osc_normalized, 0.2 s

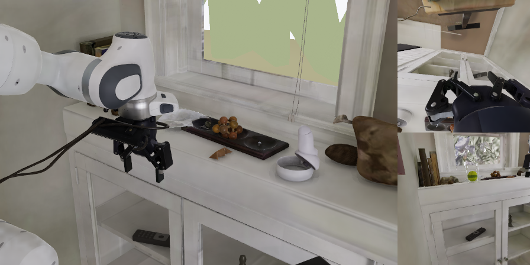R 390 -71 7, 10 2 -100, 10 99 3, 88. Camera -492 -622 550, 84 39 -38, 42 -91 0

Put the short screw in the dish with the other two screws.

[0.156, -0.103, 0.210, -0.009, -0.003, -0.042, -1.00]
